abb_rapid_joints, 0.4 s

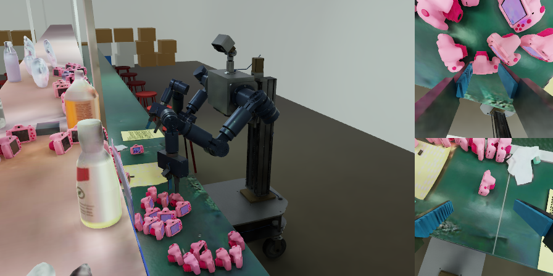R joints 139 -108 46 105 7 -123 -142, 508 -171 141, 51 14 -85, 26 -96 0, 91. L joints -140 -80 99 -76 -16 124 -29, 571 522 91, 0 0 -100, 38 -92 0, 40. Torso joints 475. Base. Head 10 45. Camera 944 1906 847, -34 -88 -34, -93 36 0
T_ROB_R: MoveAbsJ [139.1,-107.8,46.1,104.7,6.9,-123.4,-142.1], vmax, fine, tool0;
T_ROB_R: g_MoveTo 91.5;
T_ROB_L: MoveAbsJ [-140.0,-79.6,98.7,-75.9,-16.5,124.1,-29.5], vmax, fine, tool0;
T_ROB_L: g_MoveTo 39.9;
Set_torso [474.9];
Set_base [0.0,0.0,0.0];
Set_head [10.0,44.8];

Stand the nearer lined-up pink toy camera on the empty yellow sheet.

T_ROB_L: MoveAbsJ [-139.3,-78.9,98.6,-74.6,-16.6,122.2,-28.7], vmax, fine, tool0;
T_ROB_L: g_MoveTo 36.2;
Set_base [-0.1,0.1,0.0];
Set_head [9.9,44.8];
